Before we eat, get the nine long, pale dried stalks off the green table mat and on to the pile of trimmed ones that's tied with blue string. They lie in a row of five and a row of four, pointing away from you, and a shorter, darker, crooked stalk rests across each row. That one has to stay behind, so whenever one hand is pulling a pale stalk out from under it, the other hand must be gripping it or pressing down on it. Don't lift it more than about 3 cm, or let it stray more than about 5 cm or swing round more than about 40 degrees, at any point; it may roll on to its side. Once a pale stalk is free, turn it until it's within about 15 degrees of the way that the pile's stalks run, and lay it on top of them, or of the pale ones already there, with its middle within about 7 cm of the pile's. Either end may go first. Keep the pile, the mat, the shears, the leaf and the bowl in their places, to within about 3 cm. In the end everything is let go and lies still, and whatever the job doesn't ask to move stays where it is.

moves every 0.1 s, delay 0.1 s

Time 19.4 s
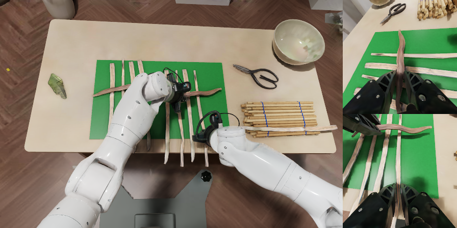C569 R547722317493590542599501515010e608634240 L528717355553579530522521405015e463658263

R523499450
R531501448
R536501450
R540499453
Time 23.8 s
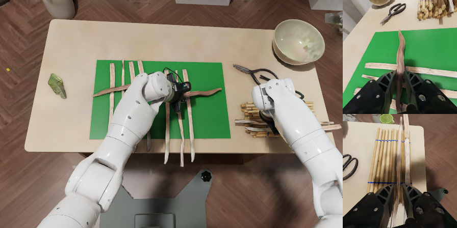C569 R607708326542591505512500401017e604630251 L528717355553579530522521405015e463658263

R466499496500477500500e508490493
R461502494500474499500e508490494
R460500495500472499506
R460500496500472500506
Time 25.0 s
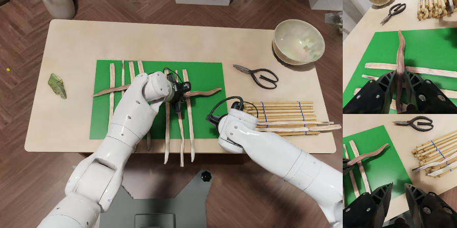C569 R560708323514590540595500468029e607627247 L528717355553579530522521405015e463658263

R451507494500475500500
R448512493500476501500
R454517493499485501500
R466520494499495500500
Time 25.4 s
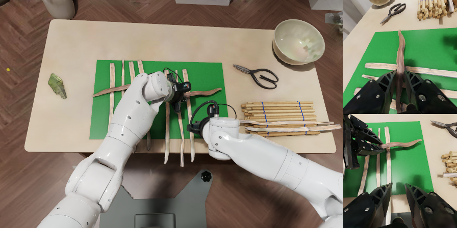C569 R541711322500590543600500501030e604629251 L528717355553579530522521405015e463658263

R480514496
R491507496
R500502500
hold
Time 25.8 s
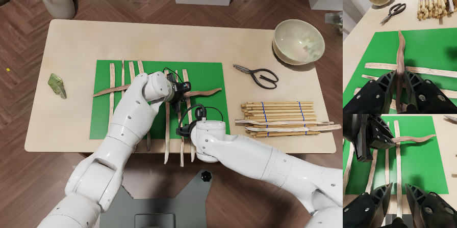C569 R534715321498590543600500503030e600633254 L528717355553579530522521405015e463658263

hold
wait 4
R500510499
R500520499
R501521498
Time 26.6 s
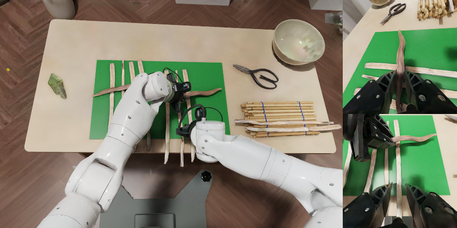C569 R534717321499590543600500504030e600633254 L528717355553579530522521405015e463658263

R500516499
R500508500500500500469
R500503499500500500469
R500500500500500500483
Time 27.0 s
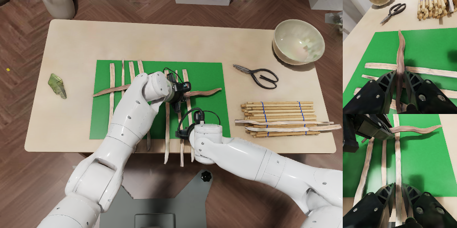C569 R534723321499591542600500504016e599635254 L528717355553579530522521405015e463658263

R500500500500500500486
R500500500500500500486
R500500500500500500486
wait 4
R501498486
R503496472
R512498457
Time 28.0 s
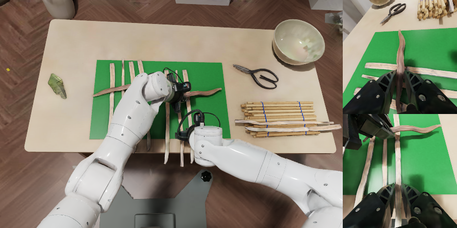C569 R534722317498590543600500504014e600635252 L528717355553579530522521405015e463658263

R521500451
R532502451
R539501455
R543501458
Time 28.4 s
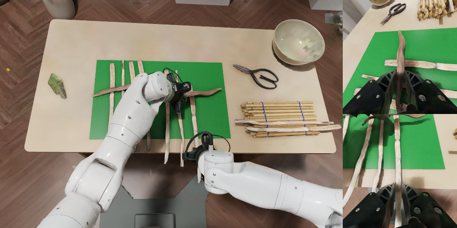C569 R541722300498590543600500505014e609631241 L528717355553579530522521405015e463658263

R544501459
R544497462
R544492466
R544475483499503499490
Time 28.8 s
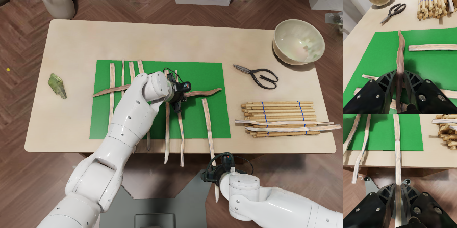C569 R556721285497590543600501505014e617619224 L528717355553579530522521405015e463658263

R545461497499504499490
R544460520502513499490
R544468530502522498490
R533482536502525499490
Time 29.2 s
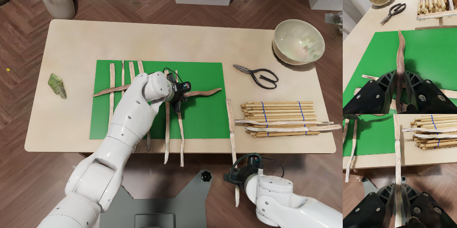C569 R572709283503591540600500492014e619608211 L528717355553579530522521405015e463658263

R525491537502526499490
R518497536502525500490
R516497536502525500490
R518498535501525500490
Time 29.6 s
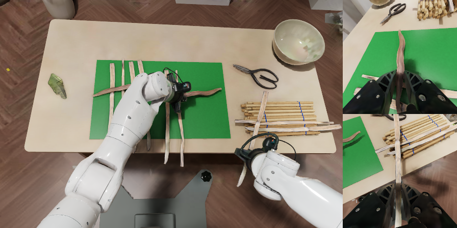C569 R584706296519591537589499455014e619612218 L528717355553579530522521405015e463658263

R517498536501525500490
R518498536501526500490e489524530
R516498535501526500490e487524530
R515503529500526501490
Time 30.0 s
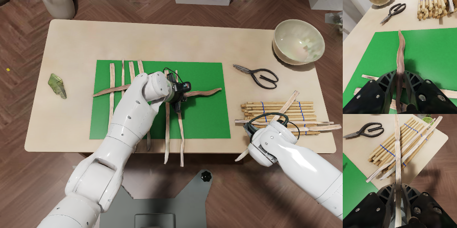C569 R593705309533590528566500425014e616619231 L528717355553579530522521405015e463658263

R516502531500525501490
R517498535501526501490
R517498534501526500490
R516498534501525500490
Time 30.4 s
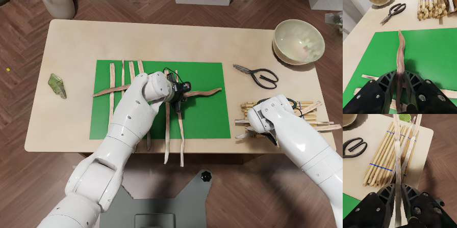C569 R601706320540590514534499406014e610626243 L528717355553579530522521405015e463658263

R515498533501525501490
R510506525501518501490e477499530
R505514517501511501490e482498522
R504515508500505499490
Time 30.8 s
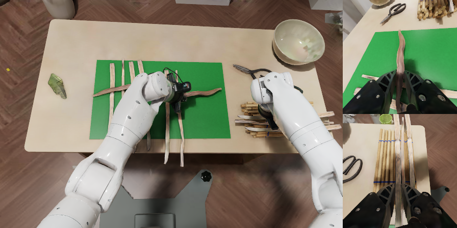C569 R607709330542591502505500400014e601628255 L528717355553579530522521405015e463658263

R501515504
R498510501
R499505499
hold
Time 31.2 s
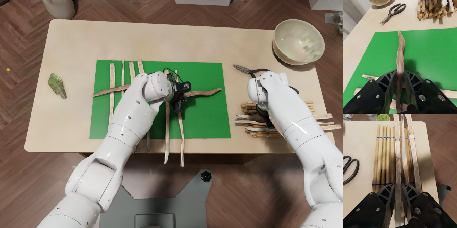C569 R608713332543591501502500400014e598629258 L528717355553579530522521405015e463658263

hold
hold
R500500500500500500514
R500500500500500500508
R500500500500500500506
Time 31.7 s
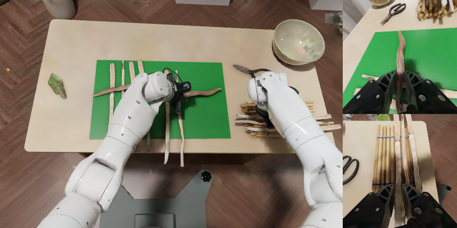C569 R608713332543591501502500400019e598629258 L528717355553579530522521405015e463658263

hold
hold
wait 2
R499487500
R498475499500499500500
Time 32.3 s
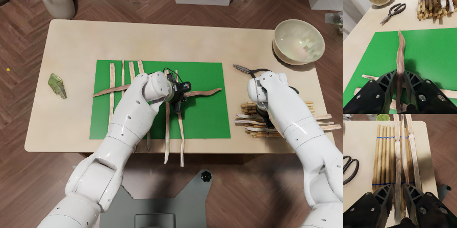C569 R607713331542591500502499400022e599629258 L528717355553579530522521405015e463658263

R489477500501492500500
R479486498501485500500
R468496493500478500500e512489491
R462500491500474500500e511489491
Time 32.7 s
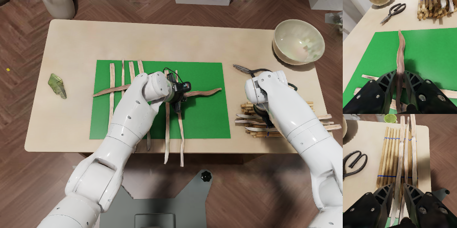C569 R600707331542591507517500401022e602626256 L528717355553579530522521405015e463658263

R461499491500473500500
R460499492500473500500
R460501491500474500500
R458501490500473500500
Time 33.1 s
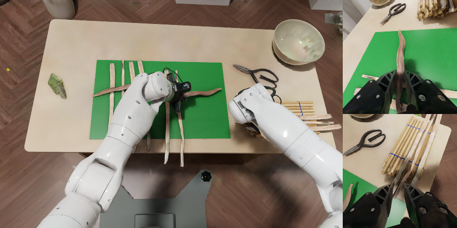C569 R584707329536591522552500415022e605624253 L528717355553579530522521405015e463658263

R458502490500473500500
R458502489500474500500
R459502489499474500504
R459502489499473500500
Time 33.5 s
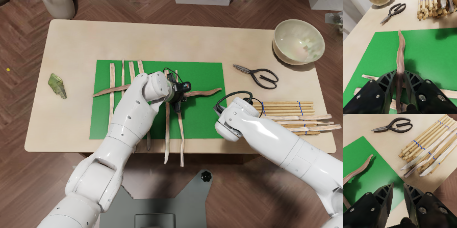C569 R567708326525591534580500440023e605624252 L528717355553579530522521405015e463658263

R458501491500473500500
R456501491500473500500
R456501491500473500500
R456501490500473500500
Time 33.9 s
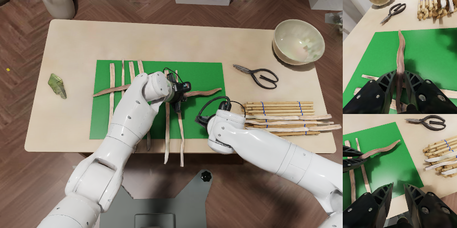C569 R550708323510591541597500475025e604624253 L528717355553579530522521405015e463658263

R453506489500476500500
R449511489500478500500
R456516490500486500500
R467519491500495500500
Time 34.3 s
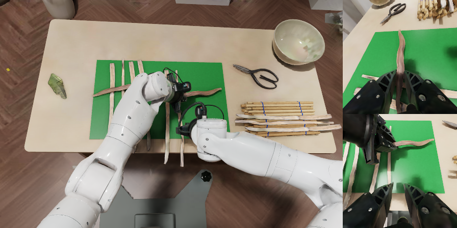C569 R531711320497590543600500507025e600626258 L528717355553579530522521405015e463658263

R483513494
R493505496
hold
hold
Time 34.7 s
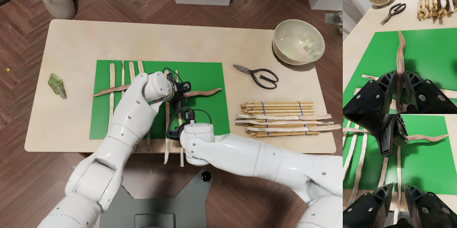C569 R525715318496590542600500509025e596629261 L528717355553579530522521405015e463658263

hold
R501510501
R502519501500499500500
R502521498
R501517498
R500509499499500500474
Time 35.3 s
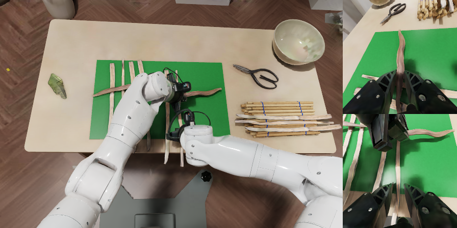C569 R525721319496590543599500510025e595631261 L528717355553579530522521405015e463658263

R500504499499500500474
R500501500500500500487
R499500499500500500491
R499500499500500500491
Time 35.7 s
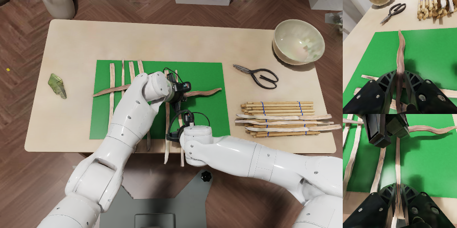C569 R525723319496591542600500510010e595631261 L528717355553579530522521405015e463658263

R499500499500500500491
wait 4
R502498486
R503496472
R513499458
R521500453
R533502453
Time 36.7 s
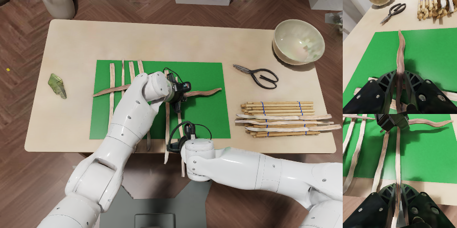C569 R527721307495590543599500510010e600631256 L528717355553579530522521405015e463658263

R540501457e533491457
R544501459e533487452
R544503458
R544498462
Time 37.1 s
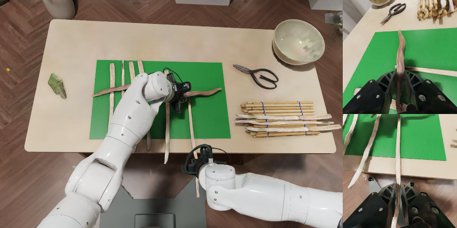C569 R540721290495590543599501511010e611626240 L528717355553579530522521405015e463658263

R544492467
R545475485499503499491
R547462500499505499491
R547461524502514499491
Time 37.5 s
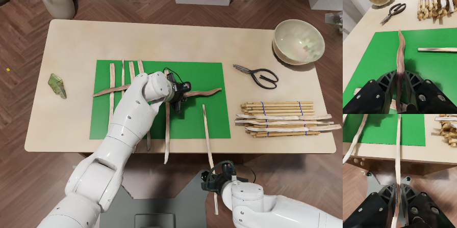C569 R555716279495591540599501510010e618616222 L528717355553579530522521405015e463658263

R548469534502522498491
R539482540502525499491
R533492542503526499491
R527497541502525499491
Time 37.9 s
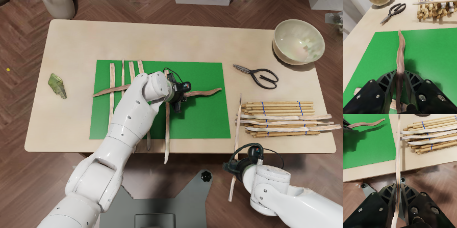C569 R572706290508591540598500479010e619610216 L528717355553579530522521405015e463658263

R525498540501525499491
R525497541501526500491
R525497541501526500491
R525497541502526499491
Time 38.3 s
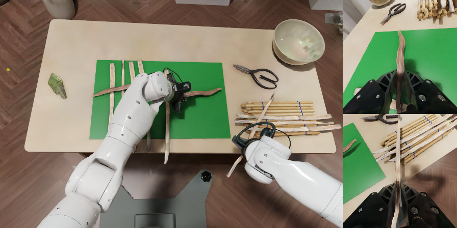C569 R583706303523591534583499444010e617615228 L528717355553579530522521405015e463658263

R524498540502525499491e487516530
R524498539501525500491e485517530
R525502536500526501491
R525502536500526500491
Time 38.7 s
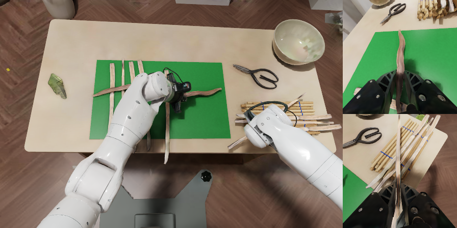C569 R594706318535591524557500418010e612620240 L528717355553579530522521405015e463658263

R524499538501526500491
R523498538501526500491
R523498537501525500491
R515506528501518500491
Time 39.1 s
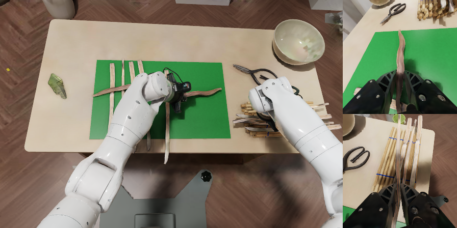C569 R605706331541591509523500403010e604624253 L528717355553579530522521405015e463658263

R509513519500512500491e477502523
R503518508500505500491e486501514
R503515505
R501508502
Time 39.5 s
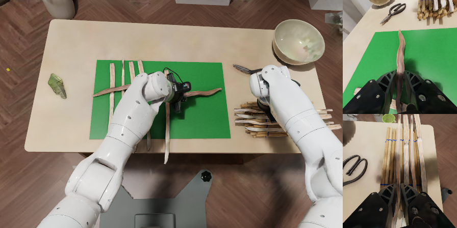C569 R608712337542591504509500400010e597625262 L528717355553579530522521405015e463658263

R502504499
R501500500
hold
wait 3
R501500500500500500514
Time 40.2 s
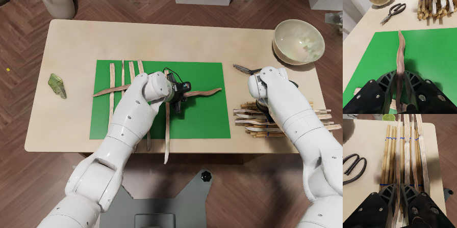C569 R608713337542590504509500400010e596626262 L528717355553579530522521405015e463658263

R501500500500500500508
R501500500500500500505
hold
hold
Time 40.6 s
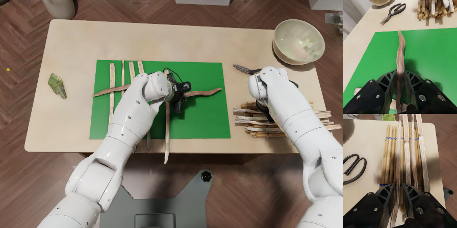C569 R609713337542590504509500400018e596626262 L528717355553579530522521405015e463658263

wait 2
R499487500
R498475499
R484478498500492501500
R471487494499486502500
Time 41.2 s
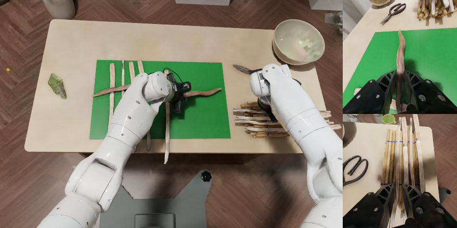C569 R607708337542591504511499401017e598624261 L528717355553579530522521405015e463658263

R454497487497479503500
R446500485497475503500
R441502483497472503505
R441503482497472503505e502494500
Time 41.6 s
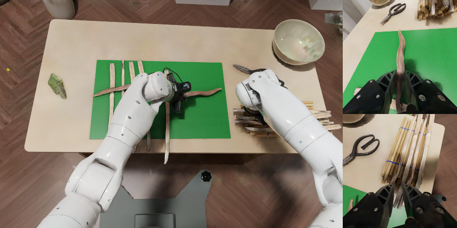C569 R589706333536592513540497408018e601622258 L528717355553579530522521405015e463658263

R441503482497473503506e499494503
R441500484497473502500
R439500485497472503500
R437502484497472503500
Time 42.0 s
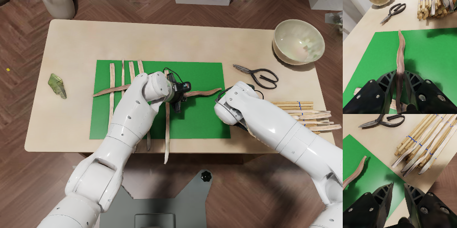C569 R566707327526594520572496430024e601621259 L528717355553579530522521405015e463658263

R438502483497473503500
R437502483497472503500
R438501483497472503507
R438501482497473503507
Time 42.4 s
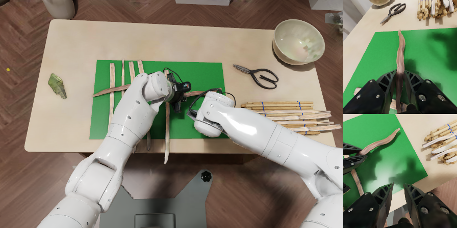C569 R542708321513596524593497463026e596622264 L528717355553579530522521405015e463658263

R437506482498476503505
R436512482498478503500
R448517484498486502500
R463519488499495501500
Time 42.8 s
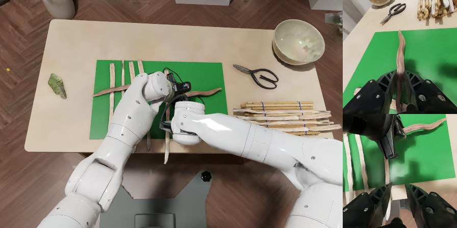C569 R519711315502597523600500493032e587624270 L528717355553579530522521405015e463658263

R481513493
R491505496e492499504
R498501500e497496503
R498499501
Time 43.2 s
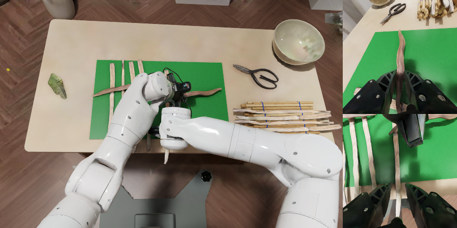C569 R512716313501598522600500496032e582627273 L528717355553579530522521405015e463658263

hold
hold
hold
hold
